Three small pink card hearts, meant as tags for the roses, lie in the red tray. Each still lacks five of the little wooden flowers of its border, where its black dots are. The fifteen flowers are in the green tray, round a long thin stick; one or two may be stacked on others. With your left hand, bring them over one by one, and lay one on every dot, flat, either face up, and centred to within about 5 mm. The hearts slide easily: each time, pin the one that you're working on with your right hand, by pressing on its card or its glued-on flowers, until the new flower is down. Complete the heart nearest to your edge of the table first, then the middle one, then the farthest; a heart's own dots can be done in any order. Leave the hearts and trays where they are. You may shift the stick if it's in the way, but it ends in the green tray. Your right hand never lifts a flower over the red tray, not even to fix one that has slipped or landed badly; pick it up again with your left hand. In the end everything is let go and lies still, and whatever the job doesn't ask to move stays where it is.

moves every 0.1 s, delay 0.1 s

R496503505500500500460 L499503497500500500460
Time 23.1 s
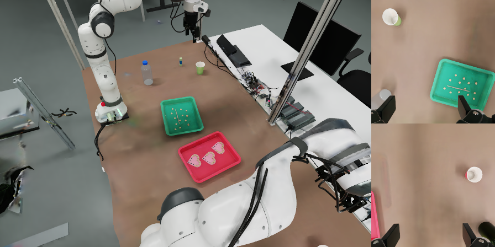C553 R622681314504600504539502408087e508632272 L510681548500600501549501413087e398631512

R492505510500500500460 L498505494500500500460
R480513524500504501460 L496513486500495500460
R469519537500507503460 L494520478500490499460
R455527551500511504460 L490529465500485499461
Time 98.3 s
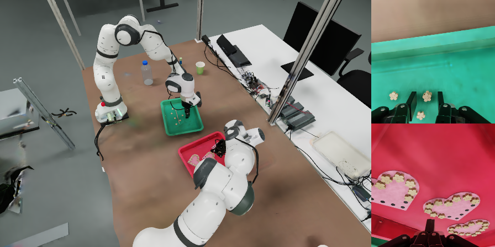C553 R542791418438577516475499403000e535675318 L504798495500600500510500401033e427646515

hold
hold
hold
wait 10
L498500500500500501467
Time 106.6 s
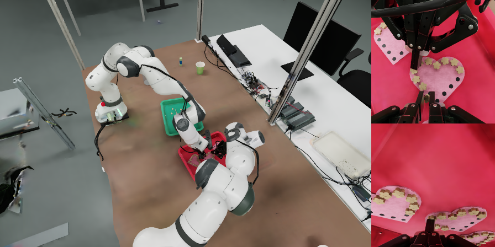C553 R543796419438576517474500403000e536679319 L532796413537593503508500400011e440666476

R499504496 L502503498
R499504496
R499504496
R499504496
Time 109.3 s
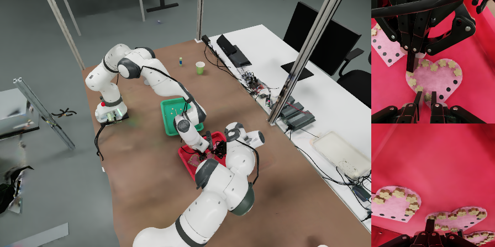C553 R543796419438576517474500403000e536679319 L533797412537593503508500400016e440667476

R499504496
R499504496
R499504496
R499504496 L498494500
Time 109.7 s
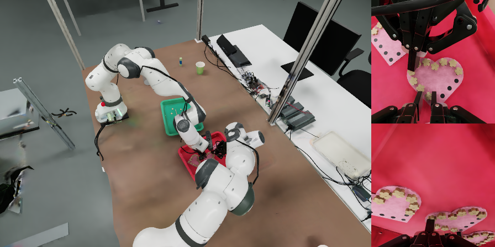C553 R543796419438576517474500403000e536679319 L533797413537593503508500400016e440666476

R499504496 L495488500500500501500
R499504496 L488474507500500503500
R499504496 L481462514500500505500
R499504496 L474462534500500507500
R499504496 L470465554500500509500
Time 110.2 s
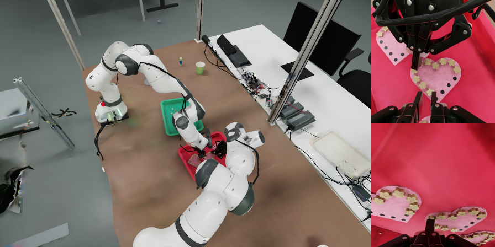C553 R543796419438576517474500403000e536679319 L531789414536593502507499400016e437660480

R499504496 L469478575500500511517
R499504496 L468489588500500512517
R499504496 L468496592499500512514
R499504496 L469498590498501512505
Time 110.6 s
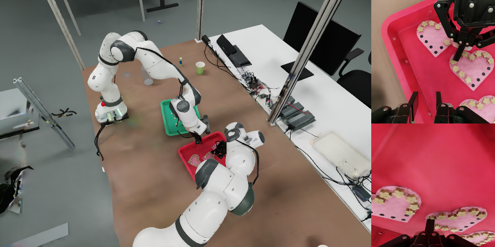C553 R543796419438576517474500403000e536679319 L524784439527596503508501400033e431650492

R499504496 L469498587498501511500
R499504496 L470497584498501511500
R499504496 L472495582497501510500
R499504496 L473495580497501510500
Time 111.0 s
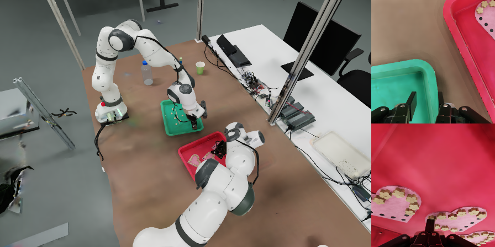C553 R543796419438576517474500403000e536679319 L516785468516599503508501400033e425644504

R499504496 L476500574497501509500
R499504496 L478505568498502509500
R499504496 L482516548498502508500
R499504496 L487524531498502508500
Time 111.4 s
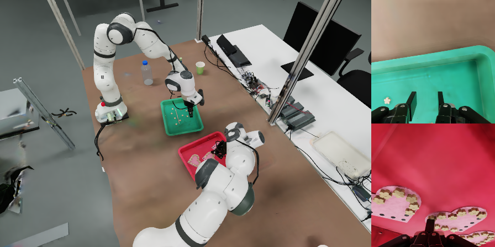C553 R543796419438576517474500403000e536679319 L510786492508600502508501400033e421641511

R499504496 L493524511498501507500
R499504496 L499524499497501505500
R499504496 L503518494498501504500
R499504496 L506511494498501502500
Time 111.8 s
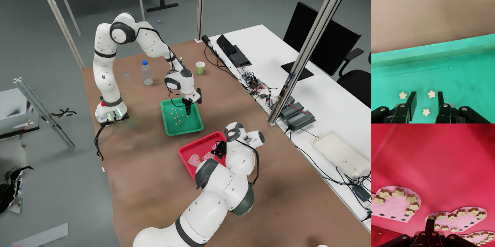C553 R543796419438576517474500403000e536679319 L506792497503600501508501400033e422642514

R499504496 L510506494
R499504496 L511504495
R499504496 L512504495
R499504496 L512504495
R499504496 L511504495
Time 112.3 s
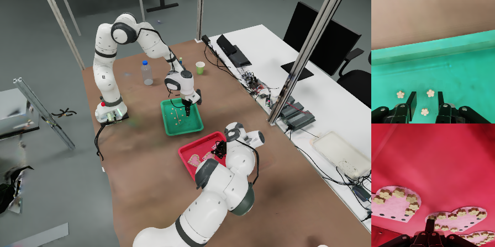C553 R543796419438576517474500403000e536679319 L506793496503600501507501400033e424643515

R499504496 L508504496
R499504496 L504503498
R499504496
R499504496
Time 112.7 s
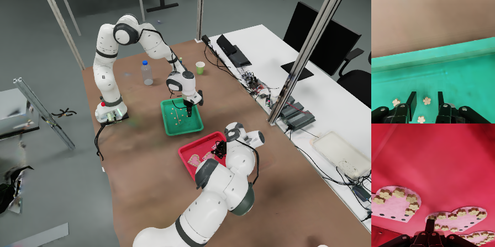C553 R543796419438576517474500403000e536679319 L509794495503600499507499400033e426645515

R499504496 L498498501
R499504496 L497498501
R499504496 L497498501
R499504496 L498498501
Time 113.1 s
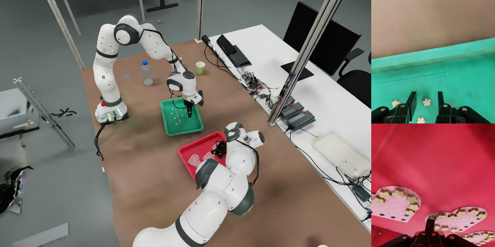C553 R543796419438576517474500403000e536679319 L508794495503600500507499400033e426645515

R499504496 L498497501
R499504496 L498497500
R499504496 L499497500
R499504496 L499497500
R499504496 L499497500
R499504496 L499498500
R499504496 L498498500
R499504496
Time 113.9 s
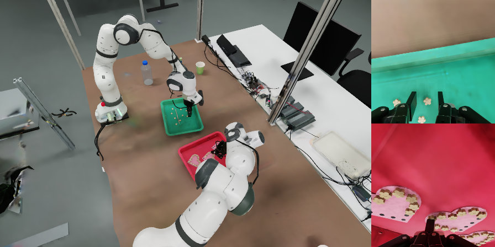C553 R543796419438576517474500403000e536679319 L509794495503600500507500400033e426645515

R499504496 L498500500
R499504496 L498501500
R499504496 L498501500
R499504496 L495504500500500501500
R499504496 L493506500
R499504496 L491509500500500502500
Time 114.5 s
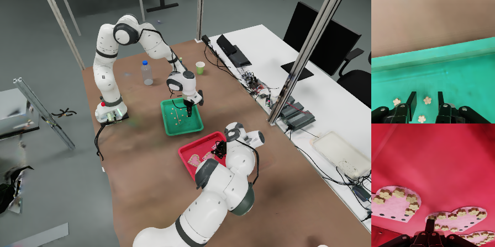C553 R543796419438576517474500403000e536679319 L508794495502600500507500400033e426645515

R499504496 L491510501
R499504496 L493511501500500502500
R499504496 L495511501
R499504496 L498511501
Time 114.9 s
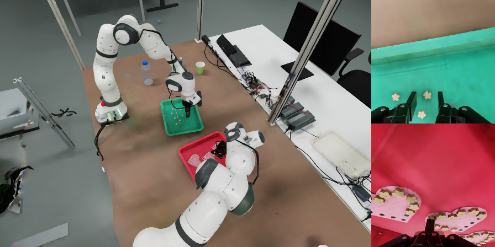C553 R543796419438576517474500403000e536679319 L505795495500600500507500400033e426645515

R499504496 L500511500
R499504496 L502511500
R499504496 L503511499
R499504496 L503510499
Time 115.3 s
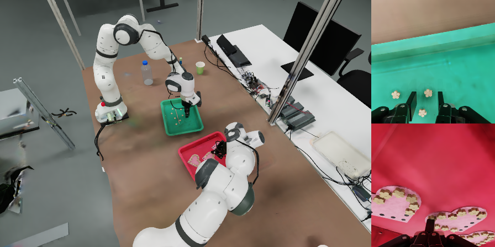C553 R543796419438576517474500403000e536679319 L504796496499600500507500400033e426645515

R499504496 L504509499
R499504496 L505508499
R499504496 L505508500
R499504496 L505508500
R499504496 L505507499
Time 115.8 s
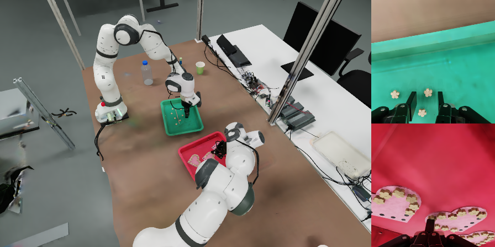C553 R543796419438576517474500403000e536679319 L503797496499600500507500400033e426645515

R499504496 L506506499
R499504496 L506504499
R499504496 L506501499
R499504496 L504500500
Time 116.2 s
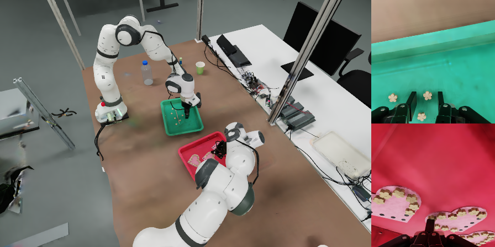C553 R543796419438576517474500403000e536679319 L504799496499600500506500400033e428646516

R499504496 L503499500
R499504496
R499504496
R499504496
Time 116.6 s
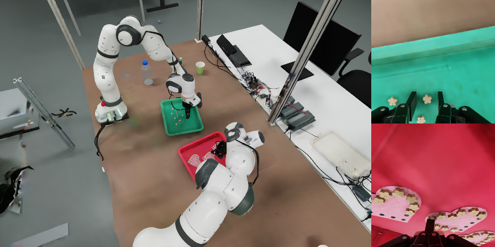C553 R543796419438576517474500403000e536679319 L505799495500600500507500400033e428647516

R499504496
R499504496
R499504496
R499504496
R499504496
R499504496
R499504496
R499504496
R499504496
R499504496
R499504496
R499504496 L498499500500500501467
R499504496 L498499500500500501467
R499504496 L498499500500500501470
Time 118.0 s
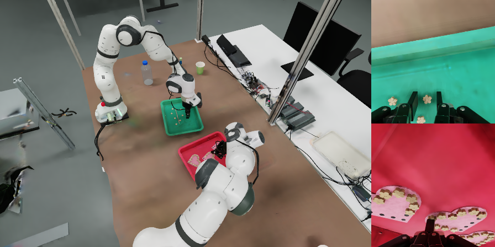C553 R543796419438576517474500403000e536679319 L505799495500600500507500400020e428647516

R499504496 L499499500500500501480
R499504496 L499500500500500501489
R499504496 L499500500500500501489
R499504496 L499499500500500501489
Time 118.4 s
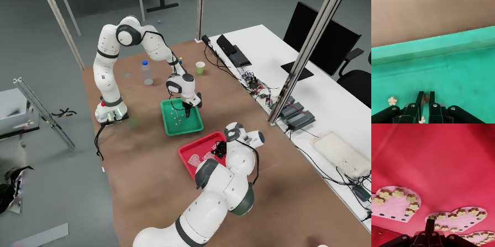C553 R543796419438576517474500403000e536679319 L505799495500600500507500400011e428647516

R499504496
R499504496
R499504496
R499504496
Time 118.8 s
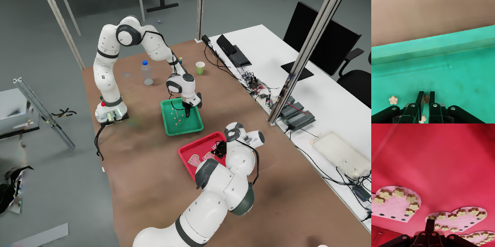C553 R543796419438576517474500403000e536679319 L505799496499600500507500400011e428647516

R499504496 L500493499
R499504496 L501486498
R499504496 L503470492500500497490
R499504496 L506454487500501495490
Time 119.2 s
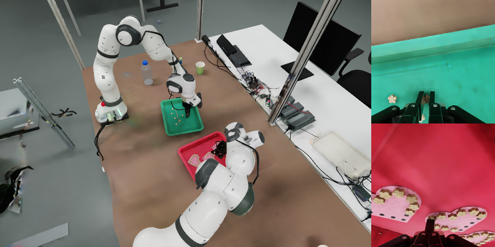C553 R543796419438576517474500403000e536679319 L505797495499600500508500400011e427645515

R499504496 L510452470501501493490
R499504496 L511455456501501492490
R499504496 L514470437501501491490
R499504496 L517484423501499491490
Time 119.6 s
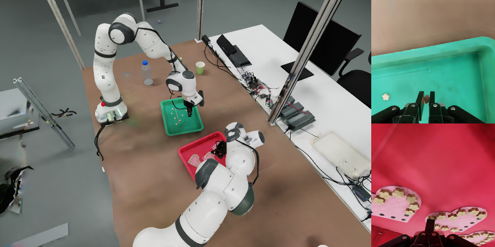C553 R543796419438576517474500403000e536679319 L510785483506600500506499400011e422642510

R499504496 L522493415501499490490
R499504496 L529499412501499489490
R499504496 L534503413500499488490
R499504496 L538507413500499488490
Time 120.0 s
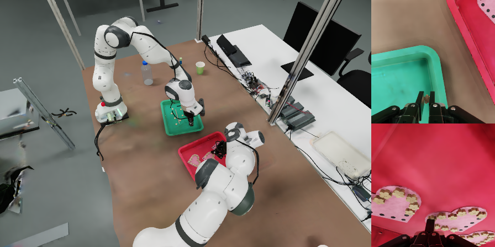C553 R543796419438576517474500403000e536679319 L514781456515599502506501400011e424643501

R499504496 L539509413499499488490
R499504496 L540509411499499488490
R499504496 L541509411500499489490
R499504496 L541508411500499489490
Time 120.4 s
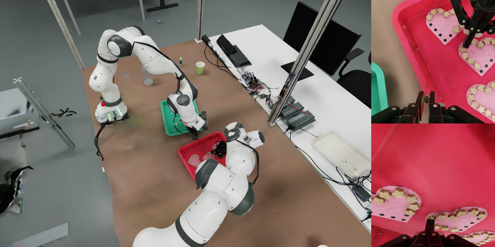C553 R543796419438576517474500403000e536679319 L522781430525597502506500400011e430650490

R499504496 L542515419501499490490
R499504496 L544523426501499490490
R499504496 L542534446500499492490
R499504496 L541543462500499493490
